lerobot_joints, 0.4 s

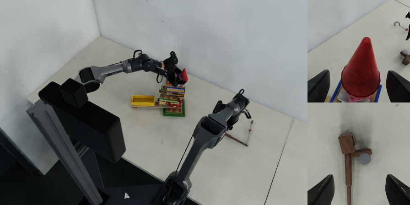R joints -9 123 -98 7 65 -102, 443 -352 82, 9 6 -99, 100 -1 9, 59. L joints -35 114 -105 -13 34 17, 452 -62 262, 56 -56 -61, -71 -70 -1, 64. Camera -346 -411 1176, 51 33 -79, 53 -85 -1
{"right_j1.pos": -9.5, "right_j2.pos": 123.3, "right_j3.pos": -98.1, "right_j4.pos": 6.8, "right_j5.pos": 65.2, "right_j6.pos": -102.3, "right_grip.pos": 60, "left_j1.pos": -35.2, "left_j2.pos": 114.5, "left_j3.pos": -105.1, "left_j4.pos": -13.1, "left_j5.pos": 34.2, "left_j6.pos": 16.8, "left_grip.pos": 65}

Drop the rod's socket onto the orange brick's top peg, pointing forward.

{"right_j1.pos": -9.5, "right_j2.pos": 123.3, "right_j3.pos": -98.3, "right_j4.pos": 6.8, "right_j5.pos": 65.6, "right_j6.pos": -102.4, "right_grip.pos": 59, "left_j1.pos": -33.4, "left_j2.pos": 102.1, "left_j3.pos": -95.0, "left_j4.pos": -14.0, "left_j5.pos": 37.0, "left_j6.pos": 17.6, "left_grip.pos": 65}
